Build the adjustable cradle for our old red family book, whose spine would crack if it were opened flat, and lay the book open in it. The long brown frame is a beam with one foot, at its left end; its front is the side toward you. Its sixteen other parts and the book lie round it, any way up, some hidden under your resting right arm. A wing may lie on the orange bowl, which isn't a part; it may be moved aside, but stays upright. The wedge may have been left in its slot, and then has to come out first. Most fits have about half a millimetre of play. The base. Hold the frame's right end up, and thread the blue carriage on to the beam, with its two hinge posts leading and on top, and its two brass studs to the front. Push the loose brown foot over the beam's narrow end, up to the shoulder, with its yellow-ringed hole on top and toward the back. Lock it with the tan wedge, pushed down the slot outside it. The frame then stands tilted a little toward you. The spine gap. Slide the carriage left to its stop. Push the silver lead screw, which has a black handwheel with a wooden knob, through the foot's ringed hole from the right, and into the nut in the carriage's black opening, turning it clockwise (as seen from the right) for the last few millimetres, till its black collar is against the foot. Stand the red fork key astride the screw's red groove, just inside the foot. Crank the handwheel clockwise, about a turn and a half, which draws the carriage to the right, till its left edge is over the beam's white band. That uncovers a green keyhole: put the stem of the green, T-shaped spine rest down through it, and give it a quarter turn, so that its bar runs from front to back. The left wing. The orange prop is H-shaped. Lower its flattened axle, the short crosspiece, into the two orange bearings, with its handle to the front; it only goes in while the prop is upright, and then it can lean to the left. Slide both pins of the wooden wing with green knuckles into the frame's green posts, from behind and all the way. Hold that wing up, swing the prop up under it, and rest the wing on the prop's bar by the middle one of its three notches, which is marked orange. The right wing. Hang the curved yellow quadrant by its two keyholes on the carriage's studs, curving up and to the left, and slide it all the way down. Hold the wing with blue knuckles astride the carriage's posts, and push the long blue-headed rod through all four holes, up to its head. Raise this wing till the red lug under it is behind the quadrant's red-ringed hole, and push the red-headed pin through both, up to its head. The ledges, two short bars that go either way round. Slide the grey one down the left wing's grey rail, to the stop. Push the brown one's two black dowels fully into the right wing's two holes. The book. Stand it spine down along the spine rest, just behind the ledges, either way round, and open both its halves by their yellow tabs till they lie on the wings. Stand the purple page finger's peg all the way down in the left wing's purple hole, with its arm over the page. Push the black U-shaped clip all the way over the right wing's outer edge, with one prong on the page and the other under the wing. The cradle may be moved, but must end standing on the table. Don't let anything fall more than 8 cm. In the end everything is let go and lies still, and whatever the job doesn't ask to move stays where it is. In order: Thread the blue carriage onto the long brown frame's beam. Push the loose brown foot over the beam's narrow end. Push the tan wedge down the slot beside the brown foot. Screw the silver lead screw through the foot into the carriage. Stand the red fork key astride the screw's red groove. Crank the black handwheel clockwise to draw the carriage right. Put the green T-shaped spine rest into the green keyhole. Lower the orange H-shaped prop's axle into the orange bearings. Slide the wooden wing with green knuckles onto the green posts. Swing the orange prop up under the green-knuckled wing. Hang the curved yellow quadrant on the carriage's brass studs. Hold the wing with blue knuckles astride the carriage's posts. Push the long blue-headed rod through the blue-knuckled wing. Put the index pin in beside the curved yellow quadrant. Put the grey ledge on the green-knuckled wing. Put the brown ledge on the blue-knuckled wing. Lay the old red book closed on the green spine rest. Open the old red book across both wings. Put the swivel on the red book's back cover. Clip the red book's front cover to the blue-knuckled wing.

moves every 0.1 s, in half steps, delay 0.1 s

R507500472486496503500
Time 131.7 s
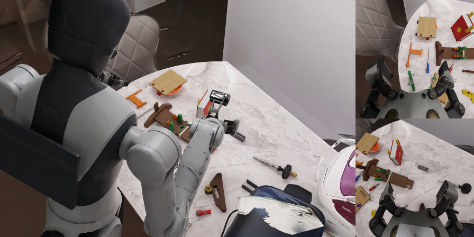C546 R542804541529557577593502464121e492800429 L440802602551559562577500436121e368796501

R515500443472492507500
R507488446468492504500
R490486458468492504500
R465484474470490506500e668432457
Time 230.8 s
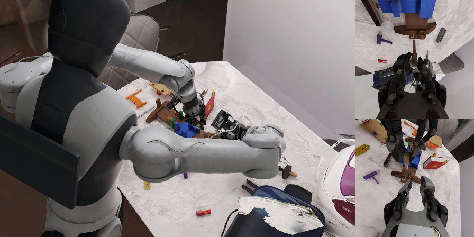C546 R540816541440547565554464576024e556735443 L525816542535593491569481570014e427732555

R537498478496508492500 L515530487503502510490
R531500482498506492500 L506520498e507534484
R529502480495506490500 L500518504e496536494
R531500482496506492500 L502514494
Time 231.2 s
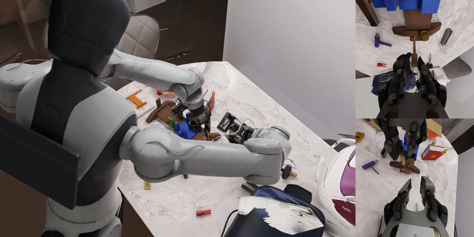C546 R548816537448554566556463574024e556733437 L528822539530595493571483569014e433738547

R523498485496504494500 L500510498
R521500487496504494500 L502508500
R517500489 L500508500
R515502489498502496500e499506484 L500508500
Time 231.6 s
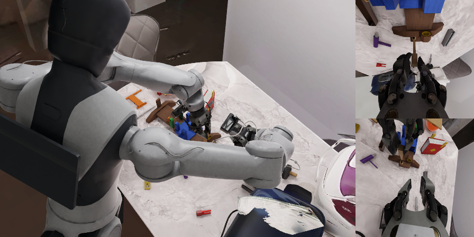C546 R552816534452558566556463574024e556733434 L528824539530595492570484569014e433741546

R515502489e497506484 L500508500
R514500491498504498500 L500508500
R513502489498504496500 L498508500
R510500493 L498506500
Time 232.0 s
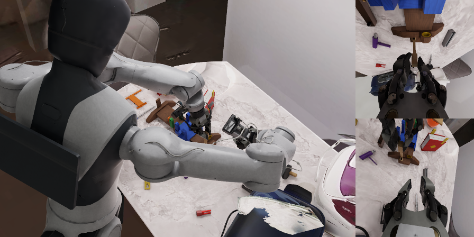C546 R554817533454560566556462574024e555733432 L528825539530595492570484569014e434741546

R504496498 L498504500
R502498500
hold
R504498500
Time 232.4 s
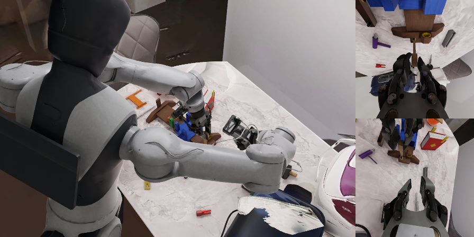C546 R555817532455561566556462573024e555733431 L528825539530595492570484569014e434742545

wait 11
L502510502490500505490
L504518504480502507490
L506512506486498505490
L506504504496496500490
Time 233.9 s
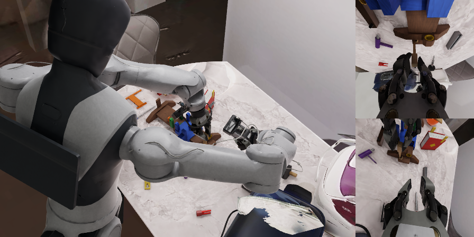C546 R555816532456561566556462573024e555733431 L528828539526595484572492569014e436743542

L504502500
L502504500
L500504502
hold
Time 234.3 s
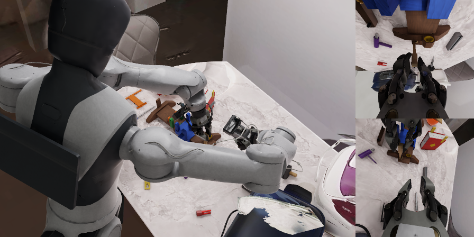C546 R555816532456561566556462573024e555733431 L529828539526595483571492570014e437744540

L500502504
L502502504
L502502504
L502502506
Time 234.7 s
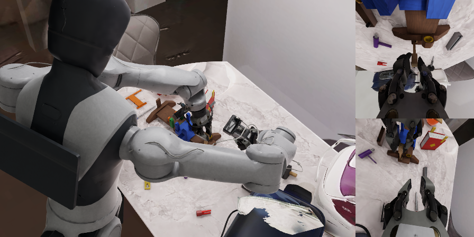C546 R555816532456561566556462573024e555733431 L529828540527595483571493570014e437744539

L502502506
L502502506
L500502504
hold
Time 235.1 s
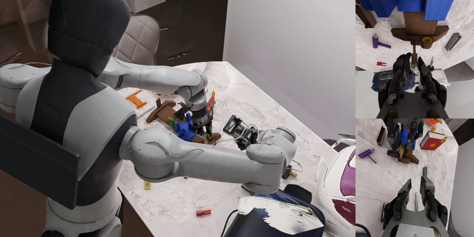C546 R555816532456561566556462573024e555733431 L529829540526595483571493570014e438744538

L502500502502500498490e494502506
L500504500506500496490
L498506498506498494490
L496506496506500494490
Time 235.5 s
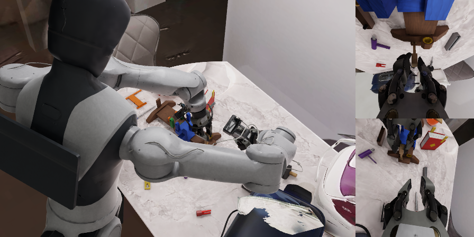C546 R555816532456561566556462573024e555733431 L529830540528595486571489570014e437745540

L494504496506500494490
L496504496
L498502496
hold
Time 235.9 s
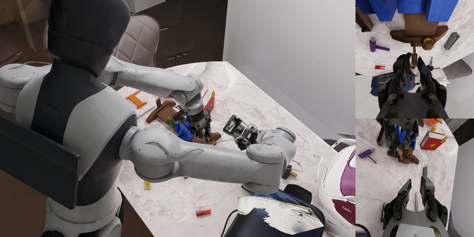C546 R555816532456561566556462573024e555733431 L529831540532594489570485570014e433745544

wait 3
L500506500
L502510500
L500514502
L498514502502500500490
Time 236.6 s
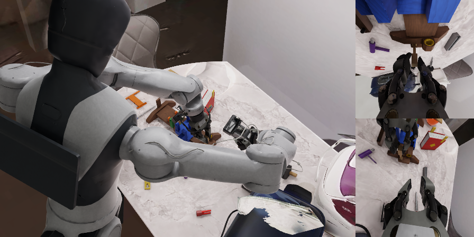C546 R555816532456561566556462573024e555733431 L529832540532594489570485569014e434746544

L496510502
L496510502
L496512502
L496510504
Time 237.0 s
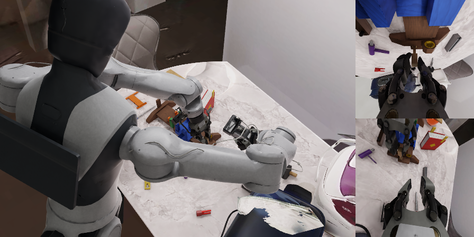C546 R555816532456561566556462573024e555733431 L529834540532594489571484569014e434746543

L496512504500498502490
L496516506
L496514504
L494512504
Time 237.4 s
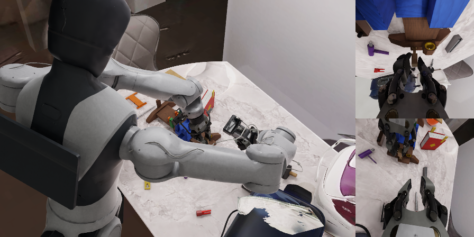C546 R555816532456561566556462573024e555733431 L529835540532594489570484569014e434747542

L494510504
L494510504
L494510504
L494510504
L494510504
L494510504
L494510504
L494510504
L492510504
L492510504
L494510504
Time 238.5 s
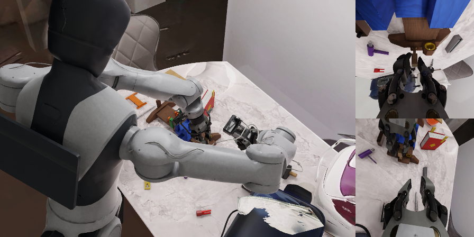C546 R555816532456561566556462573024e555733431 L529835540532594489570484569014e434747542

L494510504
L492510504
L492510504
L492510504
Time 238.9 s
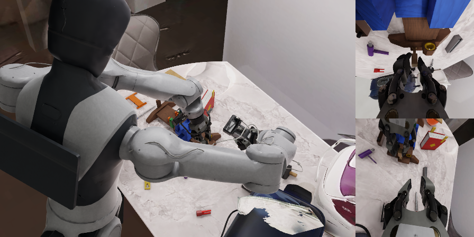C546 R555816532456561566556462573024e555733431 L529835540532594489570484569014e434747542

L494510504
L494510504
L496504502500500502519
L500500500500500500519
L500500500500500500515
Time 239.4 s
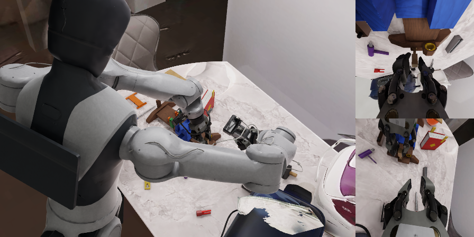C546 R555816532456561566556462573024e555733431 L529835540532594489570484569023e435747542

hold
L502498502
L502498502
L502498502
L502498504
L502498504
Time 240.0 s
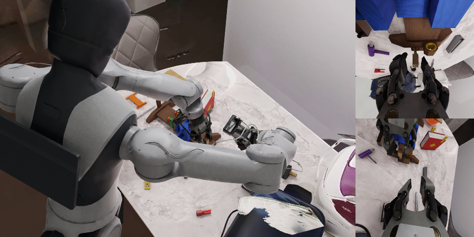C546 R555816532456561566556462573024e555733431 L529835539532594489571484569032e435747542

hold
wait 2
R514496495494516502500 L496484502
R530490490488530505500 L492470504
R531486488488532505500 L490448507
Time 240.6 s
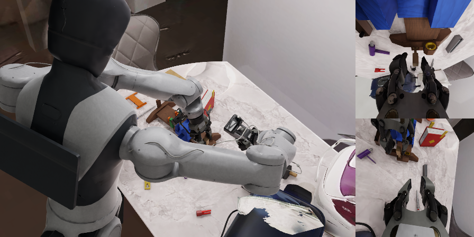C546 R558817531460563567563465570024e555733429 L528834539531594489571484569032e434746543

R532486490490532503500 L492432504
R518492493494520502500 L496446504
R520494495492522502500 L500476502
R532496492488532503500 L500496502e494508502
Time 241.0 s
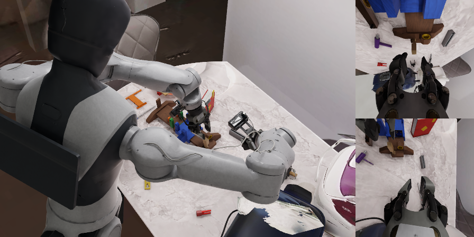C546 R564816529473567569577472558024e554732422 L527824540532594489571484569032e431742549

R534496490488534503500
R531500488488534503500
R531502488488534503500
R532502490488534503500
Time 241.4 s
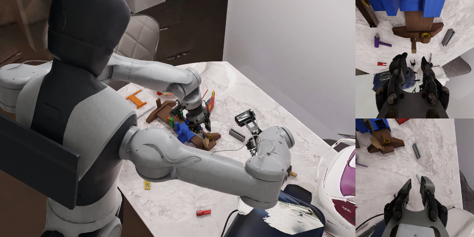C546 R571816526489574566590479539024e553732419 L527823540532594489571484569032e430743549

R532504490488534503500
R532506490486534505500
R531508488486534505500
R532506492488534503500
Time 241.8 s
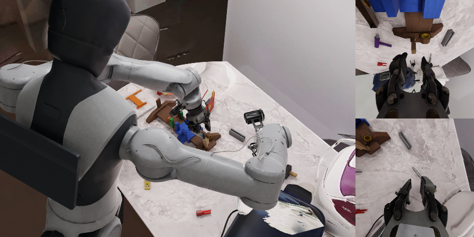C546 R579818523503580559598484516024e553732419 L527824540532594489570484569032e430743549

R532508492486534503500
R530508492486534503500
R534508492486534503500e505508520
R532512490486534503500e505510524
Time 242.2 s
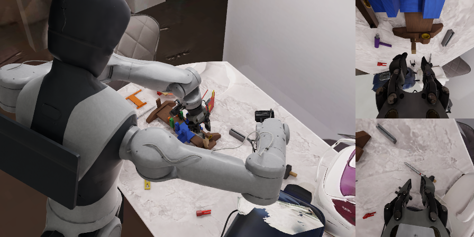C546 R586820520516586548599487491024e554731422 L527824540532594489570484569032e430743549

R529520488486534505500
R529522486486532505500
R532520490486534503500
R531522488484534505500
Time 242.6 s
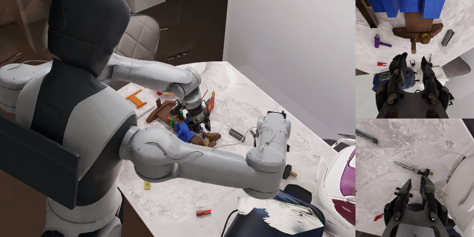C546 R594823517525591535593487467024e555733428 L527824540532594489570484569032e430743549

R530526490484534505500
R534528490486534503500
R514520497492518502500
R512520497492514502500
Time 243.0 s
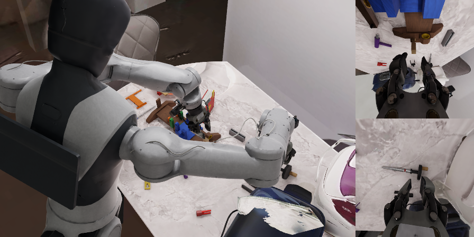C546 R600828515529594519583486447024e556733437 L527824540532594489570484569032e430743549

R514522495492518502500
R516522495492518500500
R508518498494512502500
R502516500
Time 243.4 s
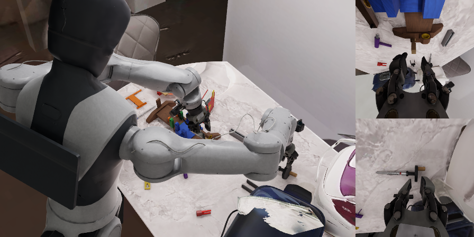C546 R604832513529595511577484438024e556735443 L527824540532594489570484569032e430743549

R502516502
R500516504
R500514504
R500514504
